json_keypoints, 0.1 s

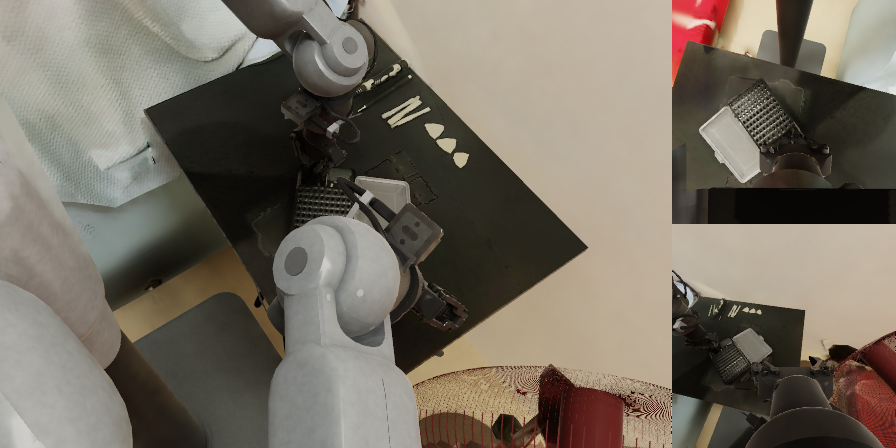R 407 -205 175, 53 10 -84, 18 -98 -1, 89. L 425 96 20, -13 2 -99, -26 96 6, 7. Camera 123 -398 850, 30 42 -86, 82 -57 1
{"right": {"points": [342.5, -217.7, 275.1, 396.8, -151.3, 174.9, 416.5, -258.9, 174.1]}, "left": {"points": [440.5, 92.7, 139.5, 421.6, 108.8, 21.3, 428.7, 82.5, 19.7]}}

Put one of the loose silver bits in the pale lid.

{"left": {"points": [440.0, 93.7, 141.3, 421.3, 109.9, 23.1, 428.4, 83.4, 21.6]}}
